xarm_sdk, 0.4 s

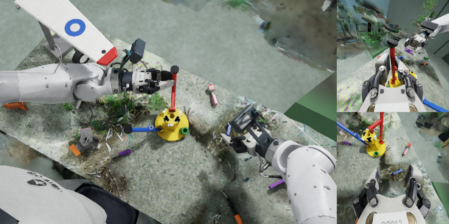R 491 -245 120, 26 77 -58, 95 -32 -1, 74. L 527 -33 143, 46 -88 8, -84 -40 38, 11. Camera 176 -213 956, 30 17 -94, 48 -88 0
right.set_servo_cartesian([490.9, -244.8, 120.3, -179.3, -54.9, 70.5])
right.set_gripper_position(499)
left.set_servo_cartesian([526.6, -32.6, 143.0, 78.0, -67.3, 38.6])
left.set_gripper_position(76)

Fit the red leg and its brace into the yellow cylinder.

right.set_servo_cartesian([490.8, -244.8, 120.2, -179.4, -54.8, 70.6])
right.set_gripper_position(505)
left.set_servo_cartesian([526.3, -32.3, 137.1, 78.0, -67.3, 38.5])
left.set_gripper_position(0)
